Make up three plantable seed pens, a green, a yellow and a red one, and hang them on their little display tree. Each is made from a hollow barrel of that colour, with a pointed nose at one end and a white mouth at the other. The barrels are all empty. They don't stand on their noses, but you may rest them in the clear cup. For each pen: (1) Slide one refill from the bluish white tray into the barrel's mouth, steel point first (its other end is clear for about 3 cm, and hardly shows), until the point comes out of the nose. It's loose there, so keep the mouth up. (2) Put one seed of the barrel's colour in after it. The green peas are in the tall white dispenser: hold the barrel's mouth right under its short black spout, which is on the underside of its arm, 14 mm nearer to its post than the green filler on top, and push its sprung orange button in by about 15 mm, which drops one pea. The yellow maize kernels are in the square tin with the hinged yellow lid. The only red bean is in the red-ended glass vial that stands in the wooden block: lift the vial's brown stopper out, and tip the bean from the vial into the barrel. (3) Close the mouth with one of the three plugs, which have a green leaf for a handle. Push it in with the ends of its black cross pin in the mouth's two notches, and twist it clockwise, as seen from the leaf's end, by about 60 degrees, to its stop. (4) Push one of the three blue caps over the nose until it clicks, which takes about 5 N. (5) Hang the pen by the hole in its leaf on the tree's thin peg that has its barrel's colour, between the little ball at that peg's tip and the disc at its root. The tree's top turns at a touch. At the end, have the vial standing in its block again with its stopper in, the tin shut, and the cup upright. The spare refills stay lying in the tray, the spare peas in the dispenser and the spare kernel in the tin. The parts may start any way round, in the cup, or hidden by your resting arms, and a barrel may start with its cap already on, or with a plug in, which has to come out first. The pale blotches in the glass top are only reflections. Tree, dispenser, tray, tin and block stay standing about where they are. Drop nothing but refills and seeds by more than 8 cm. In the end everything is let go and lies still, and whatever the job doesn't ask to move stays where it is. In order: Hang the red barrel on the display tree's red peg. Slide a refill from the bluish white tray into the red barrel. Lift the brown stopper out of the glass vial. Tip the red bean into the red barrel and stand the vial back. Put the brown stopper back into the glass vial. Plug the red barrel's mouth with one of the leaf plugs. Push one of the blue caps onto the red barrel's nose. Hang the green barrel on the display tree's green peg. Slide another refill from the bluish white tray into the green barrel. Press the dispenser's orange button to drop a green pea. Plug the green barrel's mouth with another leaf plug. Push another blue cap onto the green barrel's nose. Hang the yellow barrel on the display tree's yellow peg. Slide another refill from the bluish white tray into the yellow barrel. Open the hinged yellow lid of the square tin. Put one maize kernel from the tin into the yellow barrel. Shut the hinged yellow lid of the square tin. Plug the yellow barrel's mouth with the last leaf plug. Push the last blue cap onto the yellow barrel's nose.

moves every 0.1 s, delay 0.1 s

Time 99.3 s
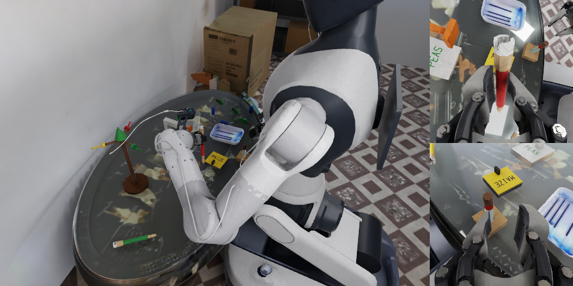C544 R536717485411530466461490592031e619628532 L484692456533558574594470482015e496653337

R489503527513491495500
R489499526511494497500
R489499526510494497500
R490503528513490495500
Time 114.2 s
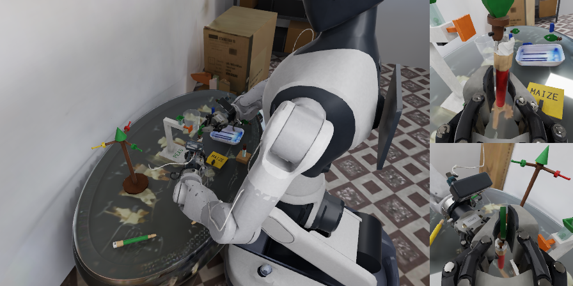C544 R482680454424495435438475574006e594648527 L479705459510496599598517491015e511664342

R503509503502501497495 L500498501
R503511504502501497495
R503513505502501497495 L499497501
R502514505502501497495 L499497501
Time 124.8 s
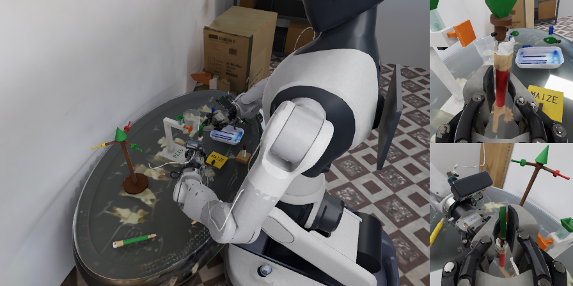C544 R483679454424497436438475574006e595647528 L480704460510494599598517491015e511664343

R503506501 L500503499
R503506500 L500503499
R503506500 L500503499
R503506500 L500503499
R502506500 L500502499
R502506500 L500502499
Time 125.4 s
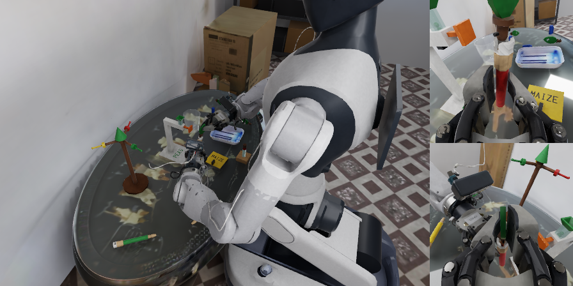C544 R483680455423498436438475574006e595647528 L480704460510495599598517491015e511664343

R501503500 L500502499
R501502500 L500502499
R501502500 L500502499
R501502500 L500502499
R501502500 L500502499
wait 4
R499501500
hold
R498502500
R498504500
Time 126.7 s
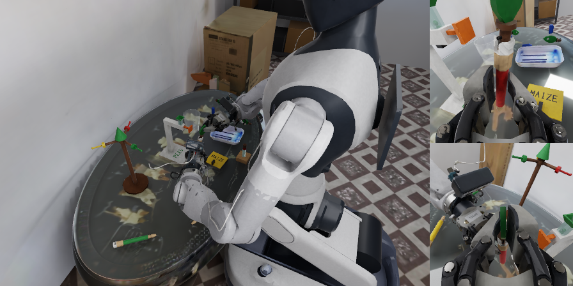C544 R483681455423499436438475575006e595647528 L480705460510495599598517491015e511664343

R497505501
R497505501
R498505501
R498505501
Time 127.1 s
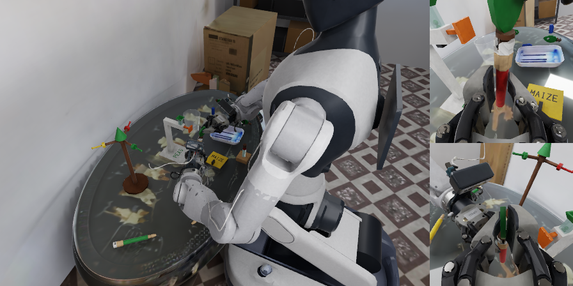C544 R483683455423499436438475574006e594648528 L480705459510495599598517491015e511664343

R498503501
R498502501
R499502501
hold
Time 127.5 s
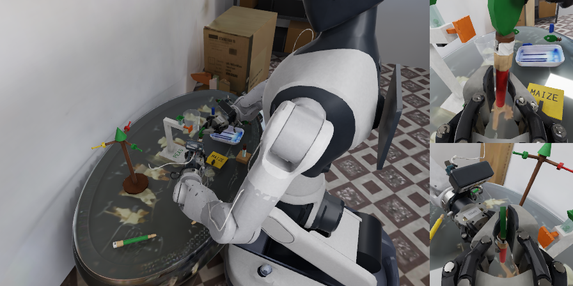C544 R483684455424498436438475574006e594648527 L479705459510496599598517491015e512664342

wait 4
R499501501498509500495 L500499501502492499490
R498501502496517501495 L500499501504483498490
R501502500495519501495 L502500499505480497490
R501502500495519502495 L501499499505481497490
R500501501495519501495 L500499500505481497490
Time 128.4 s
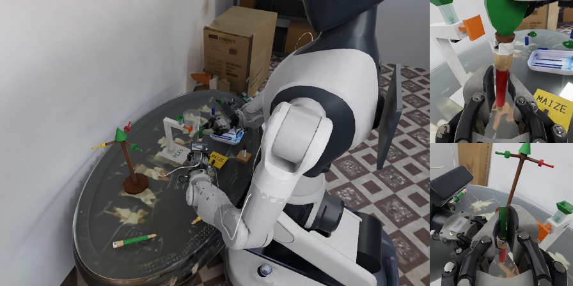C544 R482683456411493454457478587006e597652524 L479705460487490599598516514015e521667341

R500502501495520501495 L500500500505481497490
R500502501494520501495 L500500500505480497490
R500503500494519501495 L499500499505480497490
R500503500496511500495 L500500500503488498490
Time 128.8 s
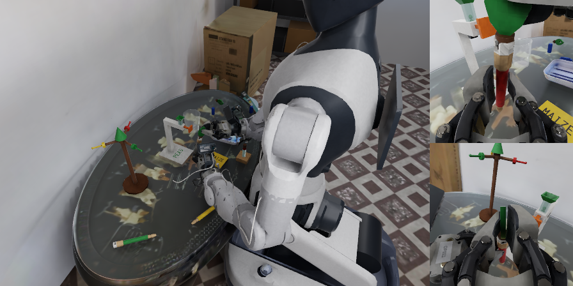C544 R482683456403488482484483597006e598659519 L479704460461484591591511541015e532670343

R500503499498503499495e505508491 L500501500501496499490
R500500500500500500495 L500500500
hold
hold
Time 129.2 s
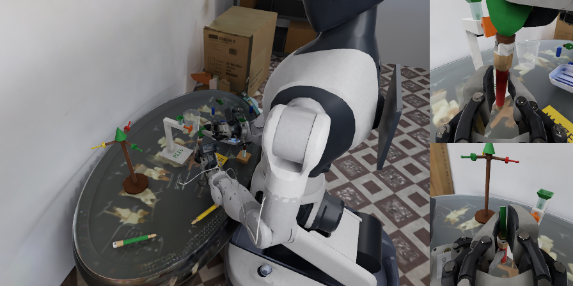C544 R482683456402487487490484598006e599663515 L479705459454483587588508547015e536671345

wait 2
R499500500500500500531
R499500500500500500531
R499499500500500500524
R499498500500500500506 L501503500
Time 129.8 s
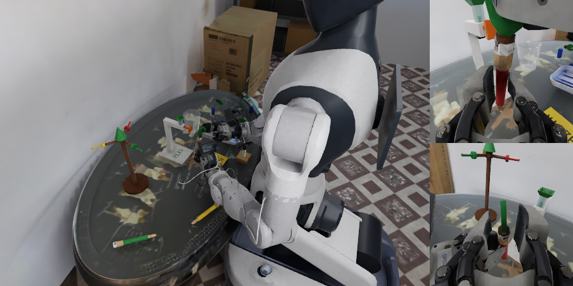C544 R482684456402488487489484598032e599663515 L478704459454483587587509548015e536671345

R499497500 L501503500
R499496500 L501502500
R499495500 L501502500
R499495500 L501502500
R499495501 L502502500
R498496501 L501502500
R498496500 L501502500
R498495500 L501502500
R498495500 L501502500
R498495500 L502502500
R498495500
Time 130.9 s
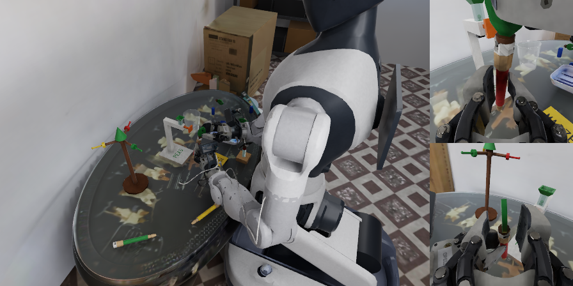C544 R482684456401489487489484598035e599663515 L478704459454483587587509548015e536671345

R498495500
R499496500
R499497500
R499498501
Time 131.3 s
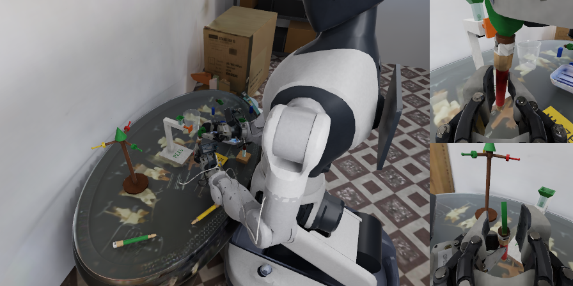C544 R482684456402488487489484598035e599663515 L478704459454483587587509548015e536671345

R499498501
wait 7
R515503503499500500505
R529505507499500499505
R533510508500501497500
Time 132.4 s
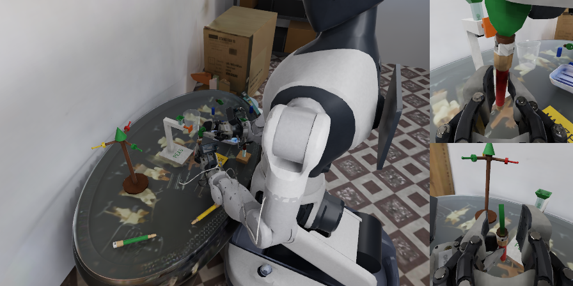C544 R485683457402487487489485598038e601661516 L479704459454483587587509548015e536671345

R521513518499502493500
R511515528497502488500
R505512529498502489500e517485509
R502509529499503490500e514486508
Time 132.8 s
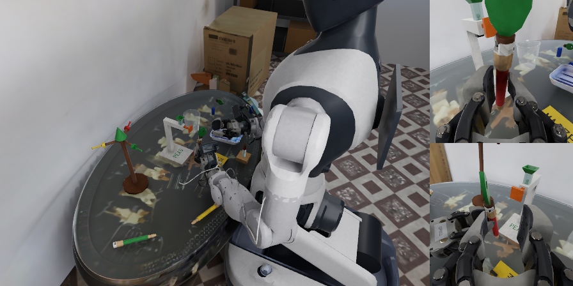C544 R492688465401498490490488599040e608655521 L479704459454483587587509548015e536671345

R501513532498504488500
R500512532498503488500
R499510533498503489500
R499510535498503488500
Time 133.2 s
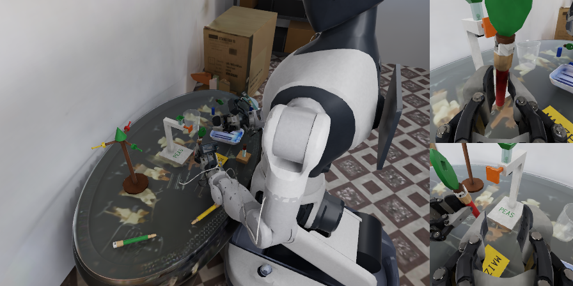C544 R493693478401515494493493600040e612649524 L479704459454483587587509548015e536671345

R500510534498503489500
R499509534499503489500
R499512535499504488500
R499510534499504489500
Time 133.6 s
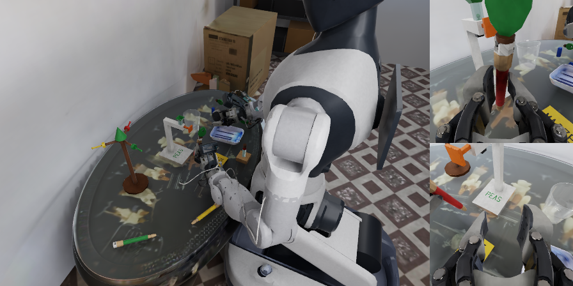C544 R492698491405532497496498600040e614643528 L479704459454483587587509548015e536671345

R499511535498504489500
R499512537498504488500
R499511537499504489500
R499510537499504489500
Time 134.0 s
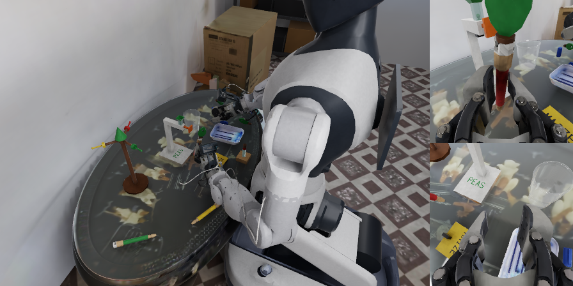C544 R492703503412547500501502600040e614638530 L479704459454483587587509548015e536671345

R500512538499505488500
R499510537499505489500e497502500
R499511536499505488500e495504499
R499513536498505488500
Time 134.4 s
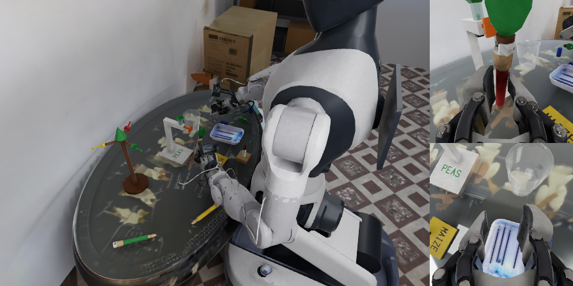C544 R492708517421562504507503600040e613637531 L479704459454483587587509548015e536671345

R499511535498504489500
R499510537499505489500
R499511537499506488500
R498511535498505489500
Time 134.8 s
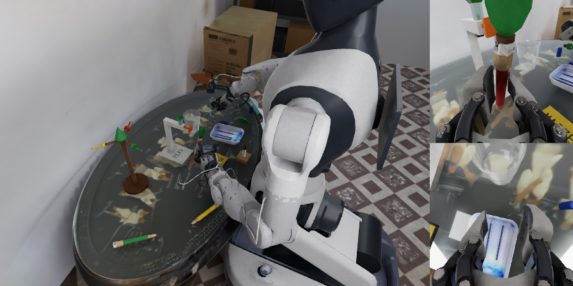C544 R492713530434575506514504599040e608639531 L479704459454483587587509548015e536671345

R498510535498505489500
R499512538499506488500
R499511535499505489500
R499512535499505489500
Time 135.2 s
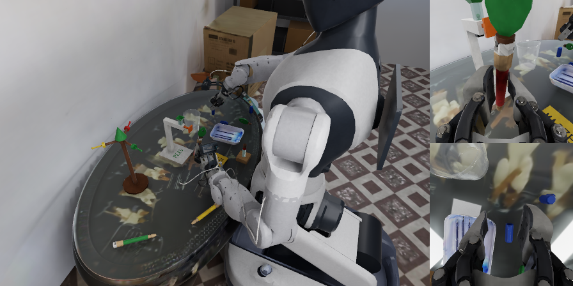C544 R492717543448585508521504598040e600641531 L479704459454483587587509548015e536671345

R500512534499505488500
R500510531499505490500
R500507522500504493500e480507495
R501510516500503494500e483507494
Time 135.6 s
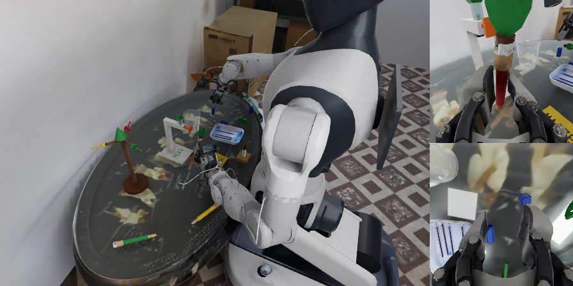C544 R492721555461592510527501596040e590643530 L479704459454483587587509548015e536671345

R500511511499502496500
R502511512499502496500
R502509510499502496500
R501508507500501497500
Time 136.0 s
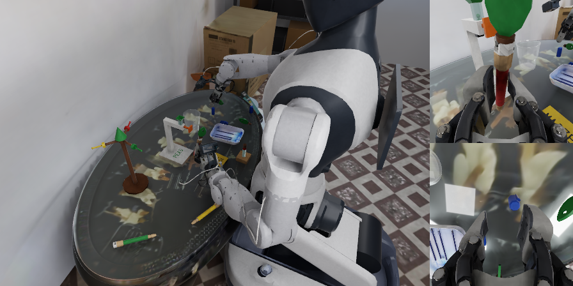C544 R491725560466594510529501596040e584645528 L479704459454483587587509548015e536671345

R501507506500501498500
R502507506500501497500
R502506506
R501506506500501498500
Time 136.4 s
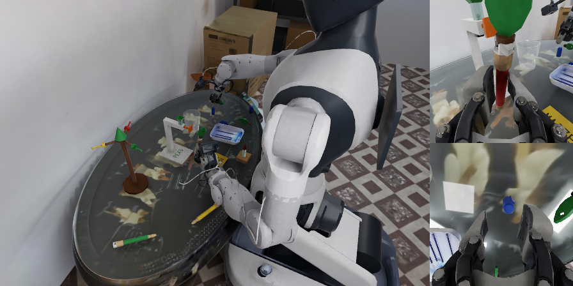C544 R491727562469595510530500595040e580645527 L479704459454483587587509548015e536671345

R502505504
R501503502
R501502501
R501502500
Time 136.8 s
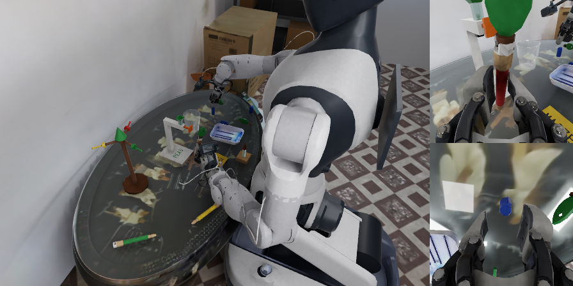C544 R491728563470595510531500595040e578645526 L479704459454483587587509548015e536671345

R502502500
R502502500
R502502500
R502502500
R502502500
R501501500
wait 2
R502510501
R502517501
R503520500
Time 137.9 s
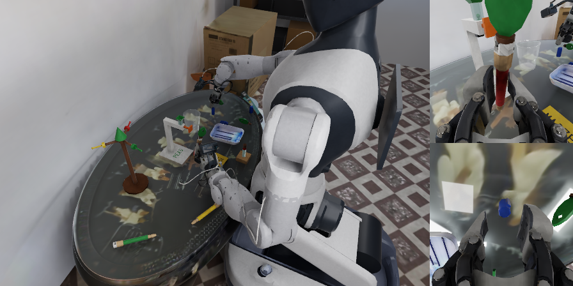C544 R491730564470595510531499595040e578646526 L479704459454483587587509548015e536671345

R502512499
R502509500
R501510500
R502511500
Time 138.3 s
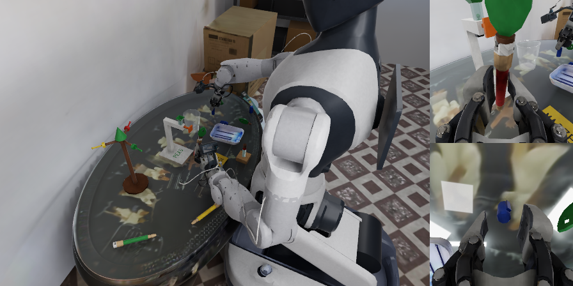C544 R492735564470595510531499595040e576647525 L479704459454483587587509548015e536671345

R502509499
R501508500
R501509499
R501509500
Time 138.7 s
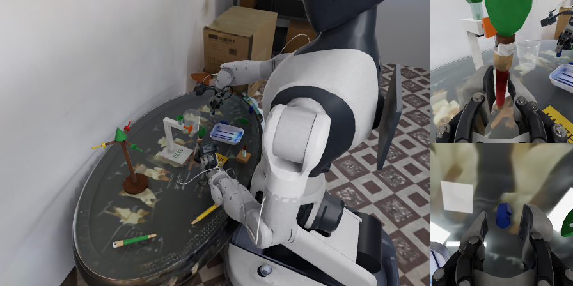C544 R492738564470595510531499595040e575648524 L479704459454483587587509548015e536671345

R501506500
R501503500500500499460
R500501499500500499460
R500500499500500500473
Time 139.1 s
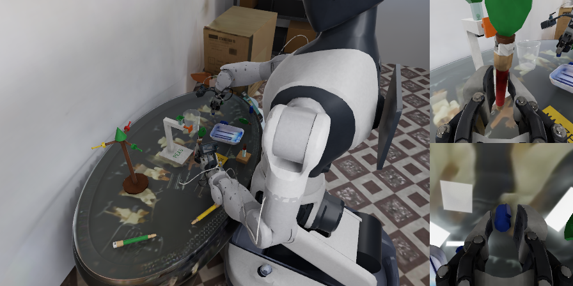C544 R493740564471595510531499595023e574649523 L479704459454483587587509548015e536671345

R499499500500500500481
R500500500500500500481
R500500500500500500481
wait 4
R501485498499499501490 L500495499502502494490
R501470496499499502490 L500491499504503489490
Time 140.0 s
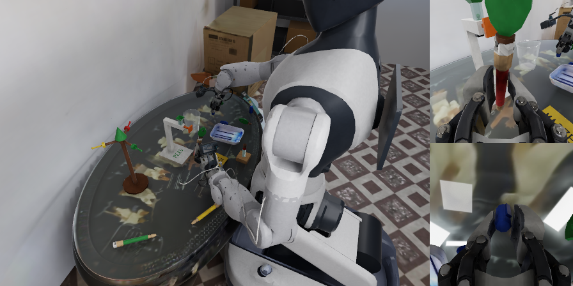C544 R493739564471595510531499595020e575648523 L479704460454484587588507547015e536671345

R500465497500500503490 L499488498504503489490
R502474483500497509490 L500488497504503487490
R506481471499495514490 L500486497505503485490
R509491474499496510490 L500488498504503489490
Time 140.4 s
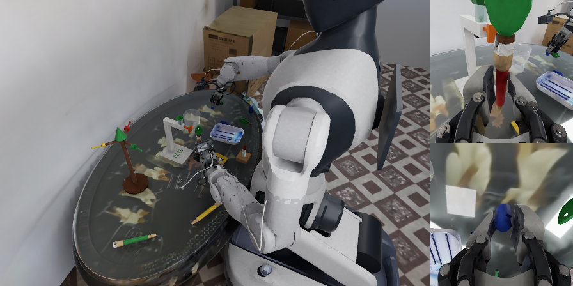C544 R493727560462592509529503596020e586646528 L479701459456487589590488543015e537670341

R508490474499496511490 L500488498504503490490
R507486470499495515490 L500488497504503487490
R510491475500496511490 L500489497504502489490
R510492473499496510490 L500489497504502489490
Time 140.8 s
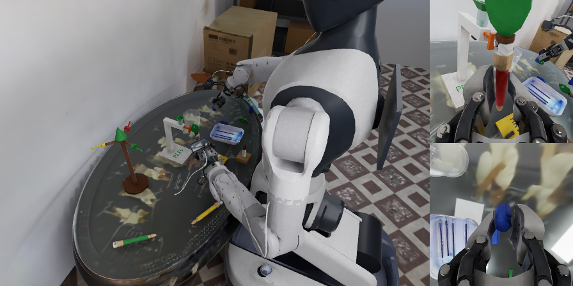C544 R496723549446584505522508597020e602643530 L480696458458489590588470538015e539669338

R508487469499495514490 L500488497504503486490
R509490475500496511490 L500488497503503489490
R510492473499496510490e522491498 L500488497504503489490
R508487470499496514490e523489498 L500488497505503486490
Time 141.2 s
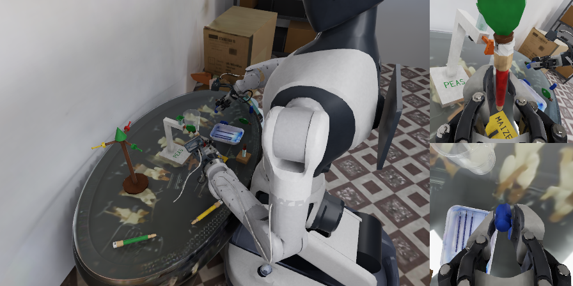C544 R498718539432573501515512598020e613638530 L480693458460492591582453532015e540669335

R509491474499496511490 L500489498503502490490
R510492473500496510490 L500488498503502490490
R509488471500496514490 L500487498504503486490
R510493473499496510490 L500488498504503489490
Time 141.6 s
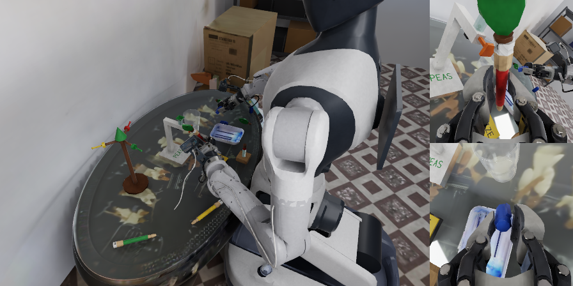C544 R501711527417555497506515599020e620634530 L480688457462495592571434525015e542668333

R511494472499496510490 L500488497504502489490
R509488470500496514490 L500488497504503486490
R510493473499496510490 L500489497503502489490
R510494474499496510490 L500488497503502490490
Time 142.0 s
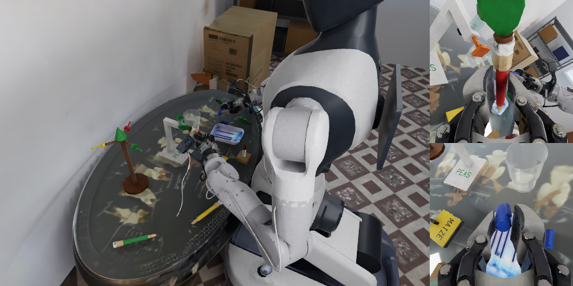C544 R504707518410543492499516599020e623631529 L481685456464496593561423520015e542667331

R509488471500496514490 L501488498504503486490
R509493474499497510490 L499489498503502489490
R509493473499497510490 L499488497503502489490e506499499
R508488470500497514490 L501487497503503486490e506499499
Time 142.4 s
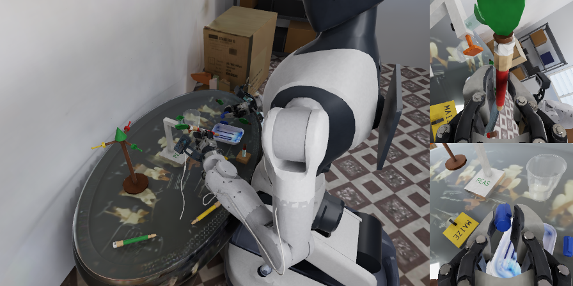C544 R507703508404526488491515599020e624632529 L481681456467498594547413514015e543667330

R508493473499497511490 L499488498503502489490
R508493474499497511490 L500488498503502489490
R509489472500497514490 L500487497504502486490
R508494476499498511490 L500488498503502490490
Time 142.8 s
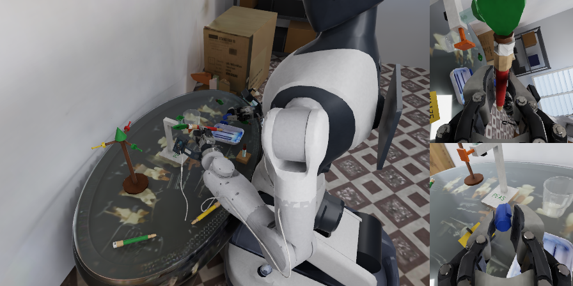C544 R510697496402507483484512598020e624636527 L482677455470499596529405508015e544666330

R508493476499498511490 L500489498503502489490
R509489472500498514490 L500487497504502486490
R508493476500498510490 L500488497503502489490
R507493477500498510490 L500493499501501496490
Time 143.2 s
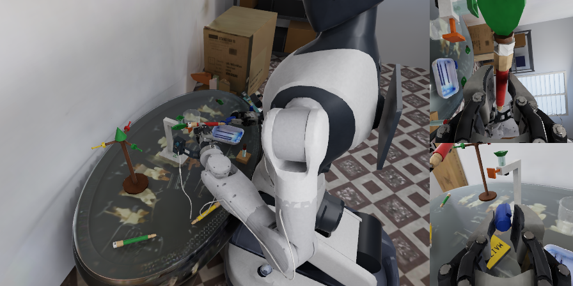C544 R513693486403489479478509597020e625643523 L482673454473500596512401503015e545666329

R508488473500497515490e503523483 L499497500
R507493476499498511490e503521484
R506494481499499510490
R506490479500499512490
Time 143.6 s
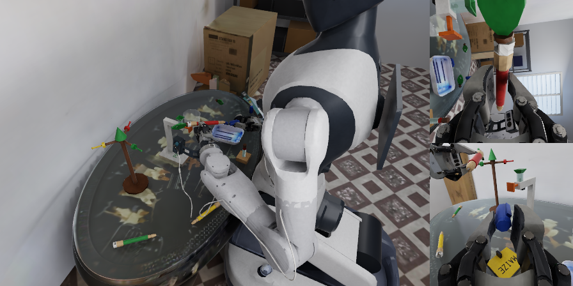C544 R517688476407472476473505596020e625650518 L482672454474500596510401503015e545666329

R506493479500499510490
R504496486500499506490
R499497490500499504490
R495497490500499504490
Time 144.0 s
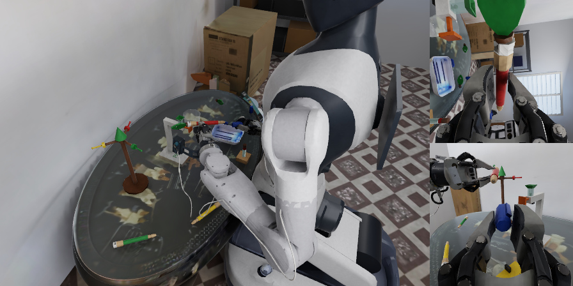C544 R519685468412461474471502596020e624655514 L482672454474500596510401503015e545666329

R494496491500500504490
R495497494500500503490
R496498495
R496498495500500502490
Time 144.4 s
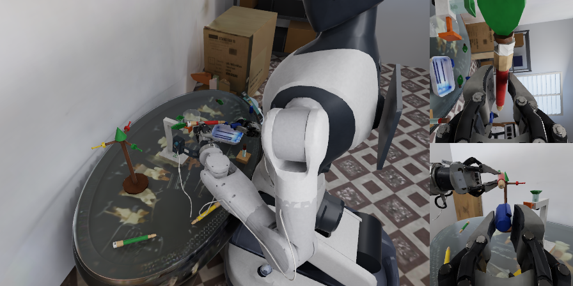C544 R517683465414457474470501595020e623659512 L482672454474500596510401503015e545666329

R496498494500500503490
R496498495
R497499497500500501490
R498499499
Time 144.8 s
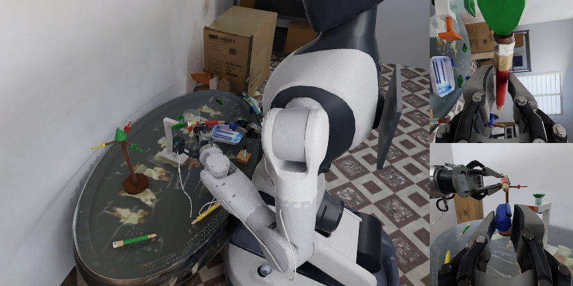C544 R516683463415454473470500595020e622660511 L482672454474500596510401503015e545666329

hold
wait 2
R496495501
R494489501
R493484503
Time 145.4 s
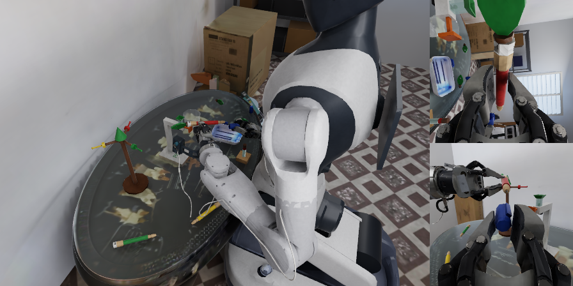C544 R515681462415454473470500595020e622660511 L482672454474500596510401503015e545666329

R493484504
R496490503
R498496501
hold
